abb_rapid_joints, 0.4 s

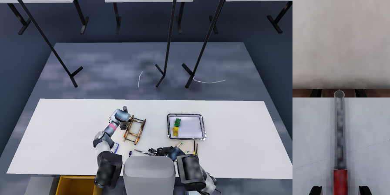R joints -3 -33 36 -125 -26 63 -119, 155 -54 45, 14 48 -87, 96 -29 0, 39. L joints -59 36 -35 -61 48 79 -8, 421 225 31, -1 0 -100, 95 -30 0, 33. Camera -103 4 1400, 53 2 -85, 2 -100 -1
T_ROB_R: MoveAbsJ [-3.2,-33.0,36.4,-125.5,-26.0,62.8,-119.3], vmax, fine, tool0;
T_ROB_R: g_MoveTo 38.9;
T_ROB_L: MoveAbsJ [-59.1,35.6,-34.7,-60.6,47.7,79.2,-8.2], vmax, fine, tool0;
T_ROB_L: g_MoveTo 32.5;

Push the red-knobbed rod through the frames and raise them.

T_ROB_R: MoveAbsJ [-3.6,-32.1,37.1,-122.8,-25.6,61.0,-120.1], vmax, fine, tool0;
T_ROB_R: g_MoveTo 38.4;
T_ROB_L: MoveAbsJ [-59.3,34.5,-35.2,-58.8,47.1,78.0,-7.8], vmax, fine, tool0;
T_ROB_L: g_MoveTo 33.9;
